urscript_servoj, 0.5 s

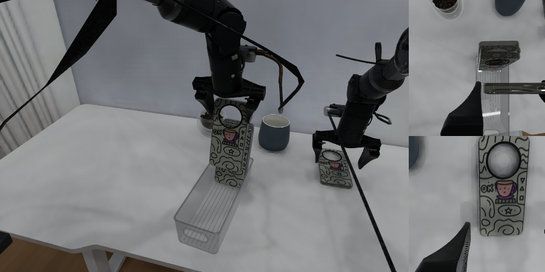R joints 3 146 -105 -1 41 5, 508 -276 63, 18 0 -98, -1 -100 -1, 98. L joints -42 124 -97 18 51 -45, 393 -7 225, 35 -6 -94, -15 -99 1, 80. Camera -158 -91 516, 82 21 -54, 25 -97 0
servoj([0.0512, 2.5451, -1.8297, -0.0182, 0.7187, 0.0827]) # right
rq_move(1) # right
servoj([-0.7346, 2.1649, -1.7012, 0.3093, 0.8842, -0.7831]) # left
rq_move(49) # left

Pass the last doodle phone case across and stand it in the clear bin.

servoj([0.0487, 2.6946, -1.9410, -0.0185, 0.6836, 0.0896]) # right
servoj([-0.7092, 2.3105, -1.6857, 0.3712, 0.7034, -0.8346]) # left
rq_move(77) # left
